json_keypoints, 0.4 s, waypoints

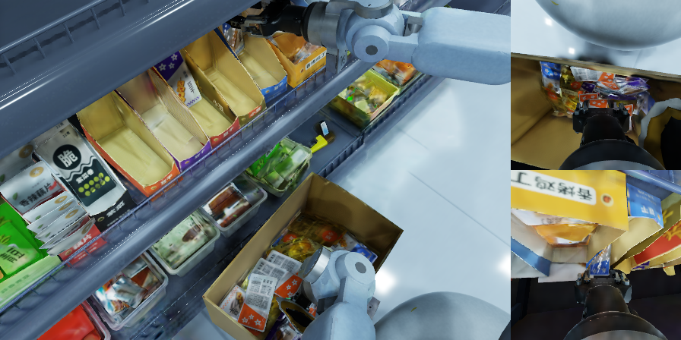R 768 -162 658, 94 25 -23, -26 97 -1, 58. L 352 46 263, 28 -4 -96, -25 96 -11, 57. Camera 228 291 1179, 38 -37 -85, -69 -72 0
{"right": {"points": [655.1, -191.9, 685.5, 778.1, -199.9, 658.4, 758.0, -124.4, 657.7]}, "left": {"points": [318.5, 50.8, 377.8, 342.0, 82.8, 258.2, 361.1, 8.3, 267.0]}}

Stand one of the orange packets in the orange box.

{"right": {"points": [659.8, -162.9, 691.9, 777.5, -190.6, 658.8, 772.1, -118.4, 658.2]}, "left": {"points": [318.6, 50.8, 377.9, 343.0, 79.9, 258.6, 360.5, 11.1, 266.8]}}
